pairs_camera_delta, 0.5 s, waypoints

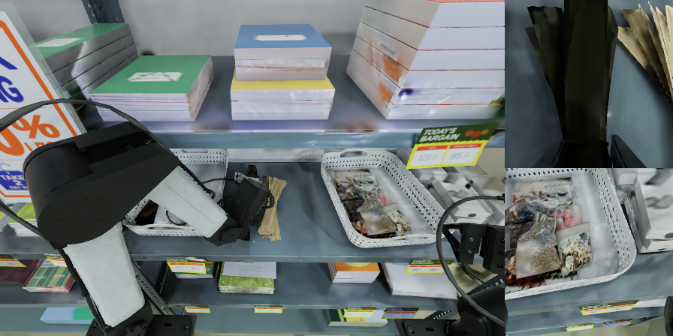R 412 117 407, 11 -11 99, 99 5 -10, 98. L -18 108 661, 9 -8 99, 99 13 -7, 28. Camera 550, -2 -75 -67

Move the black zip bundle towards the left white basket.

R: position x=+0 y=+0 z=+0 rotation rx=+0.0 ry=+0.1 rz=+0.0 grip=+1 | L: position x=-5 y=+9 z=+5 rotation rx=-0.5 ry=-0.4 rz=+0.4 grip=-28
